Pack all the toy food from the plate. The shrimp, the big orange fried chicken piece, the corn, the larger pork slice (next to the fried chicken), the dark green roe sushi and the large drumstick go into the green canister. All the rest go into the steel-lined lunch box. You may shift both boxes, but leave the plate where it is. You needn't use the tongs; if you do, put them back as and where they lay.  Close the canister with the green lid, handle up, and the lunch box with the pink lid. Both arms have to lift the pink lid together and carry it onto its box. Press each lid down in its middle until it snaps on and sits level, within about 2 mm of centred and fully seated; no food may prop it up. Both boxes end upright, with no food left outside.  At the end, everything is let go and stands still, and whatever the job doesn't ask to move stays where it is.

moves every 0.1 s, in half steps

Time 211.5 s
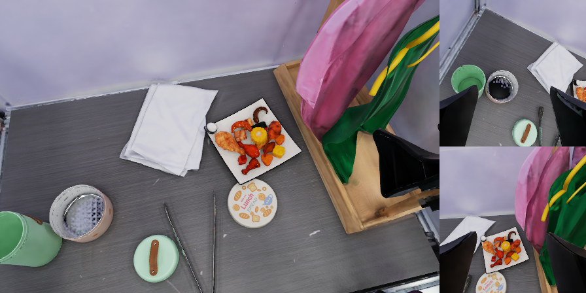C565 R563573290481497598598509520088 L412587264462534586584473548088

L492528509490502500460
L482556517480502500460
L467596530467502499460
L460622537460502498480
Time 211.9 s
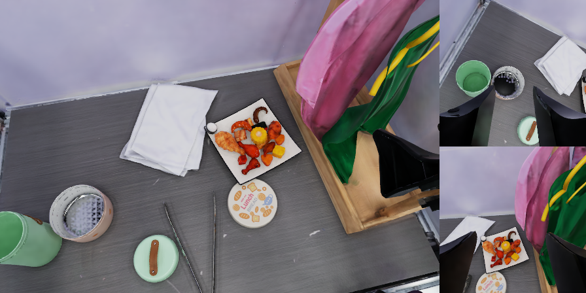C565 R563573290481497598598509520088 L409596265461542582583477551040

L454638544454504497485
L454634546454504497495
L452628545456504497500
L455620542460504498500
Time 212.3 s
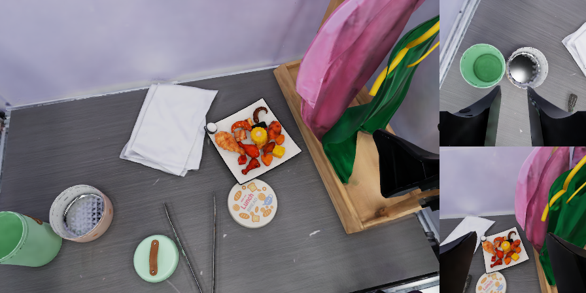C565 R563573290481497598598509520088 L402620272464566566582488556030

L450618543462502498500
L448616544464502499500
L453606539467500499500
L459598532470500498500
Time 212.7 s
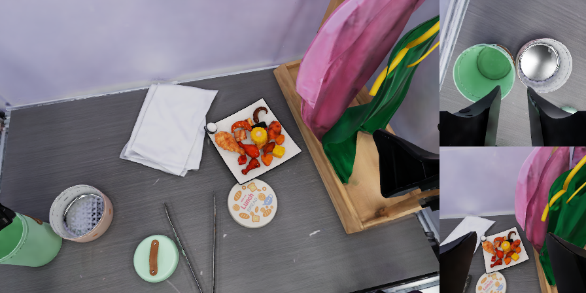C565 R563573290481497598598509520088 L396640278469581550582497557030

L472558519482500500500
L481524510493500503500
L487494505
L489484504505500505500
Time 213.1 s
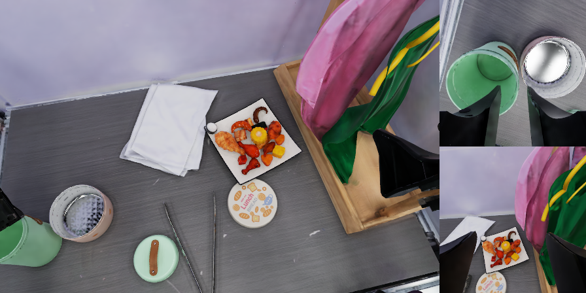C565 R563573290481497598598509520088 L395647279470585544583500556030

L489486502505500505500
L489486502505498505500
L491486502505498505500
L495486503
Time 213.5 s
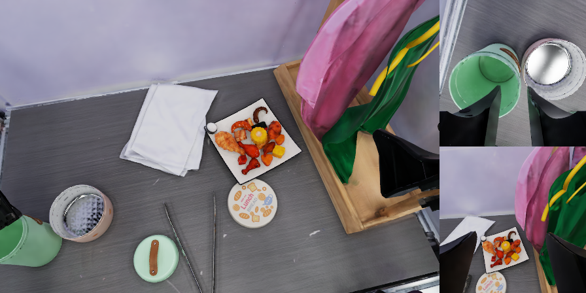C565 R563573290481497598598509520088 L394646280469584544582501557030

L498488502
L500490500
L500492500
L500496500
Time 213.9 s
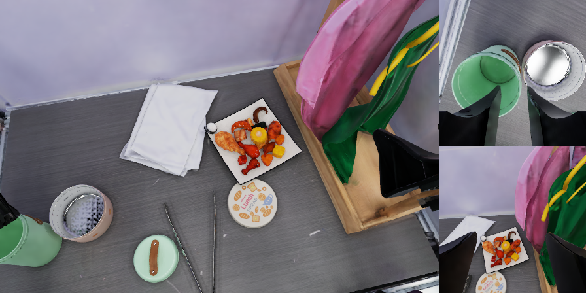C565 R563573290481497598598509520088 L394645280468583545582501557030

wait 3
L511508506
L521514508
L521532508
L517552506
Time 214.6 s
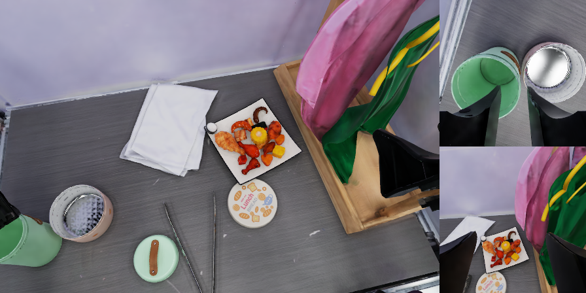C565 R563573290481497598598509520088 L394646280467583545582502557030

L516568501
L511568504
L509544508
L508522510
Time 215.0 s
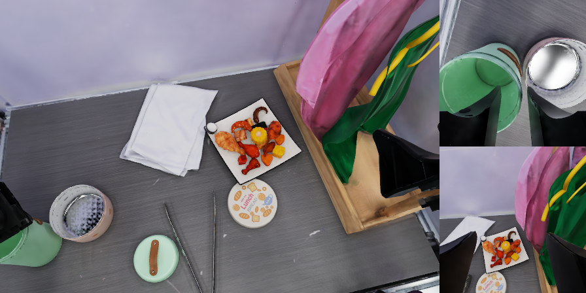C565 R563573290481497598598509520088 L394655279467584544582502557030

L508506512
L511506506
L512510500
L513510499
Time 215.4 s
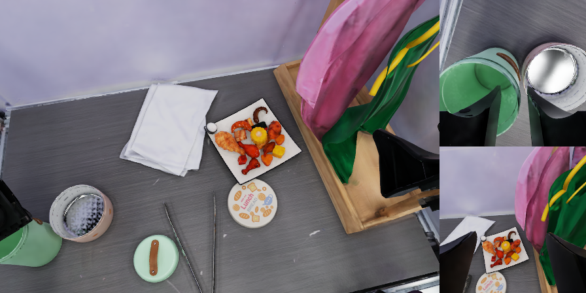C565 R563573290481497598598509520088 L394655280467583545582502557030

L513510499499500496470
L508506500498500498470
L504502499500500498482
hold
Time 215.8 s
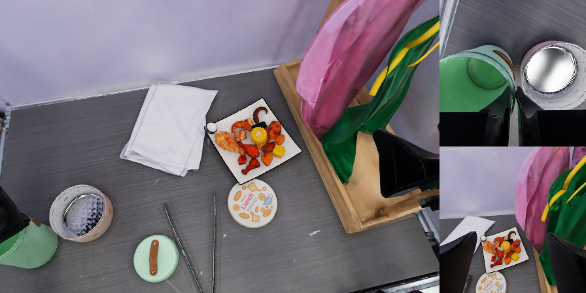C565 R563573290481497598598509520088 L395656280467583545582501558005

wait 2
L502466488
L504432478
L522424452498504500496
L536420436500504500496
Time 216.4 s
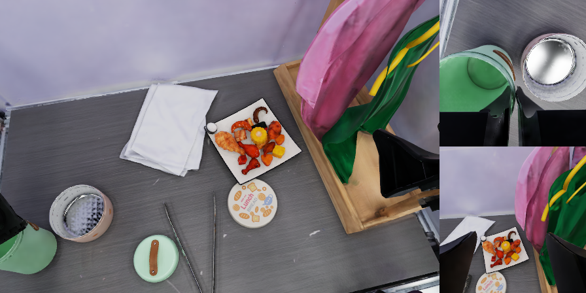C565 R563573290481497598598509520088 L397653278468584543582501558004

L556430416500506500496
L575442403496508499496
L597462406494516499496
L608476410492524498496
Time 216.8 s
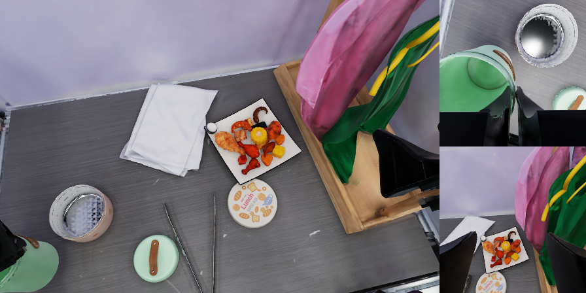C565 R563573290481497598598509520088 L410640265471582550586499551004

L623486429492540500496
L630490445494554501496
L637494459495562503496
L637496467495564503496
